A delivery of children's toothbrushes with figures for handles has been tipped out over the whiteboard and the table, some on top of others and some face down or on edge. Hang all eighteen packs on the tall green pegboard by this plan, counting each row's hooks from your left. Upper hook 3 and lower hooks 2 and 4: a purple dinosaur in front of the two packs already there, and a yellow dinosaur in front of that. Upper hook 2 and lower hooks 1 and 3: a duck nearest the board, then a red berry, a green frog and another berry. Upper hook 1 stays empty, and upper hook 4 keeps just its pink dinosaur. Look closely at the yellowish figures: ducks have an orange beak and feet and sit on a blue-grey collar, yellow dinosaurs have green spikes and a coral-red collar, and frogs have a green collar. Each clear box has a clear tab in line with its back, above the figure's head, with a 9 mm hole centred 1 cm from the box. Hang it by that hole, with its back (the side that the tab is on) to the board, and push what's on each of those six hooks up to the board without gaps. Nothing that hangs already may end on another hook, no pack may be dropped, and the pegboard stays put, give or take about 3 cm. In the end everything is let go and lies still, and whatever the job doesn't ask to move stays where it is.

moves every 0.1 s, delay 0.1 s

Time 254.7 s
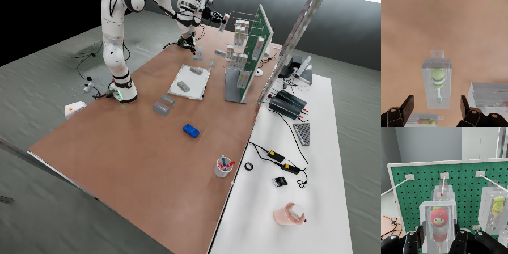C553 R570602573596523487486501401046e422559505 L522703646546589499504499600072e503547711

R496500497 L503496499
R496501497 L502497499
R497502497 L502498500
R498502498
R499501499
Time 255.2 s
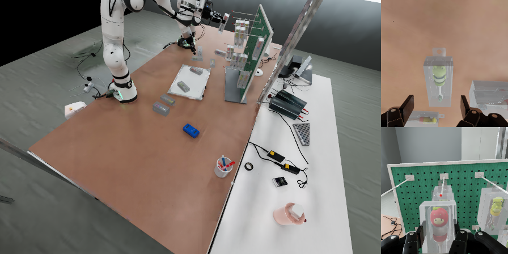C553 R569602573596523487486500401046e421558505 L523702646546589498504500600072e502547712

hold
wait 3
R503500499
R505500499
R507501499
R507501500
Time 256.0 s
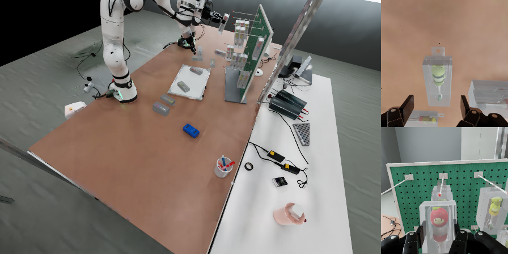C553 R569602572596523486486500401046e421558504 L523702646547588498504500600072e502547712

R507502502
R507502503
R507503504
R508503504
R508503504
R508503504
R509503504
R509504505
R509504505
R509504506
R509503506
